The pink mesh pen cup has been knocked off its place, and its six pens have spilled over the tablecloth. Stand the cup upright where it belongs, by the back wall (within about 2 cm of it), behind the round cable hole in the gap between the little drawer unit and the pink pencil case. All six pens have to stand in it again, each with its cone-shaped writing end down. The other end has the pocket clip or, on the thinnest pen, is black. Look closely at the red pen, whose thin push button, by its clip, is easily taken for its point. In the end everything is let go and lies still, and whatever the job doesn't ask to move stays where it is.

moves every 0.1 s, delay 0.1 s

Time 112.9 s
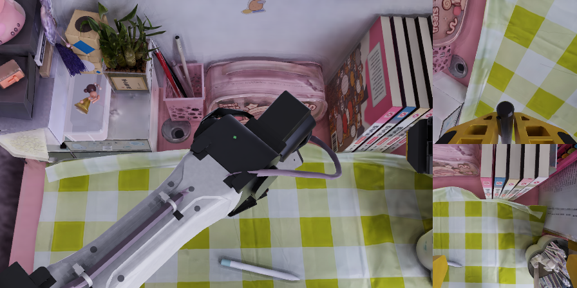C567 R572631307496590543600504502094 L503666312494594534544533417010

L486486518514484489491
L486486518514485489491
L487487519513485489491
L487488519513485489491
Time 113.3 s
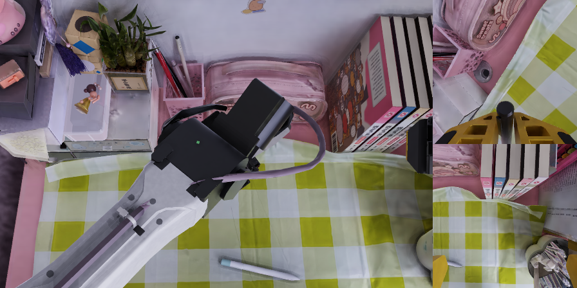C567 R572631307496590543600504502094 L500658319501586550562539432010

L487489519513484488491
L487490519513485488491
L487489519513485488491
L486490519512485488491
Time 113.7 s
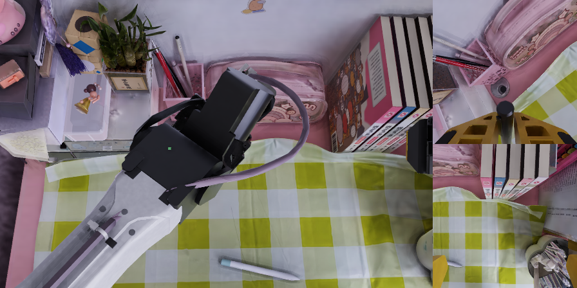C567 R572631307496590543600504502094 L497650327505575566578538450010

L486491519512485487491
L486492520512485487491
L486493520512486487491
L487496521512486487491
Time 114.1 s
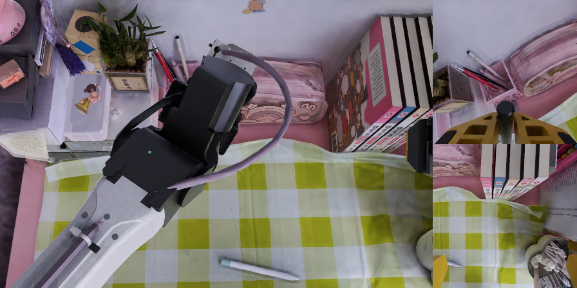C567 R572631307496590543600504502094 L493643335506562578590532469010

L486499522511486487491
L487508525509486488491
L488517527508487489491
L487520530507487490491
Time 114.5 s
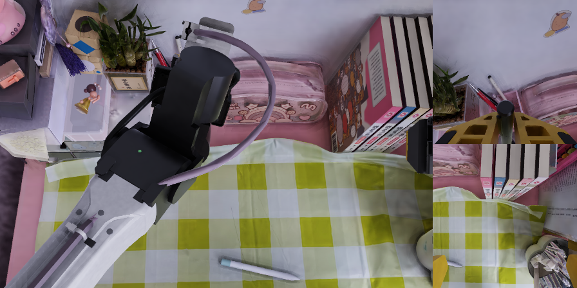C567 R572631307496590543600504502094 L490636343503545589597519487010

L486523531506487490491
L486529527504489493491
L487535523501492495491
L494551512497496499491
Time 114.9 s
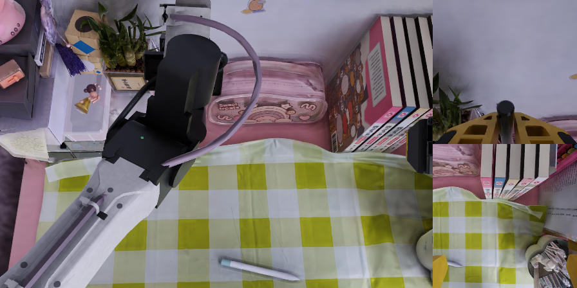C567 R572631307496590543600504502094 L485635353497533594600507501010

L500563504495499501491
L503569498494501502491
L504570497494502503491
L503566498493503502491
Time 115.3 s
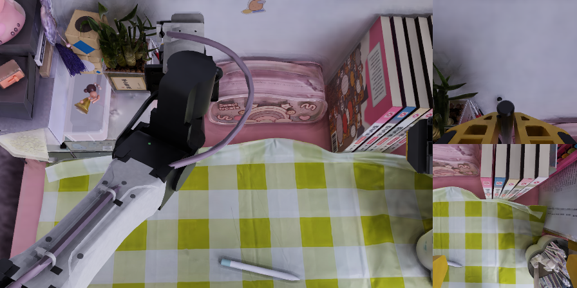C567 R572631307496590543600504502094 L484647355496531595600504503010

L503563499491503501491
L503547507490503499491
L503533516489503497491
L502527517489502496491
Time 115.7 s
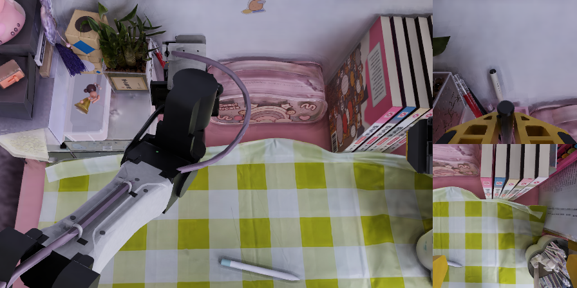C567 R572631307496590543600504502094 L484660356496538593600504502010

L503522517490502495491
L505517506494502497491
L506512499497502498491
L506511497498502499514
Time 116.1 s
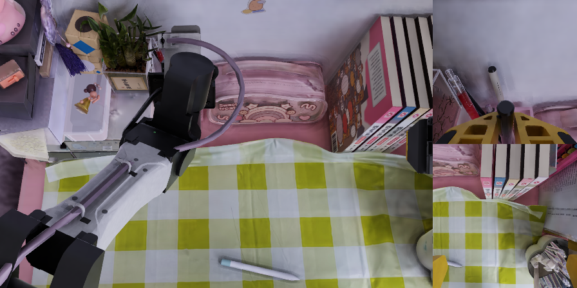C567 R572631307496590543600504502094 L483664360497545589600501503010

L506511497498502500511
L506511497498502500508
L506511497
L506511497
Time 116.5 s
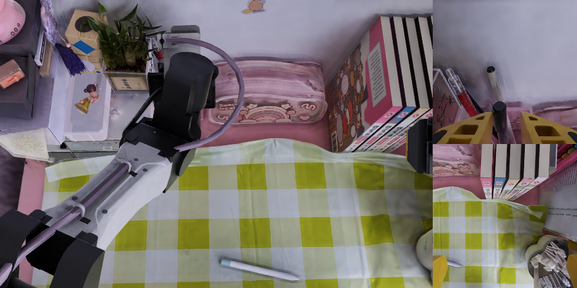C567 R572631307496590543600504502094 L483664360497545589600501503020

L506511497
L504495497502502499500
L502478495505502497500
L502476485504501499500
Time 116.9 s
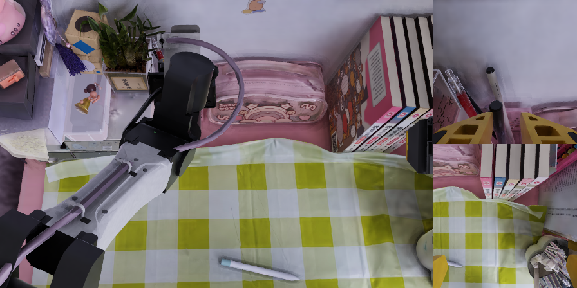C567 R572631307496590543600504502094 L483663360498544590600500503020

L501474476502501500500
L503465463498500500510
L503457456495500499510
L502463463495499498505
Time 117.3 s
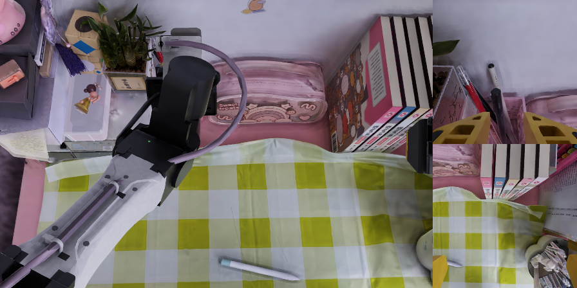C567 R572631307496590543600504502094 L484657351499548588600501500027

L501469476499498497500
L500481486499498498500
L499490488498498499500
L500489491499499499500
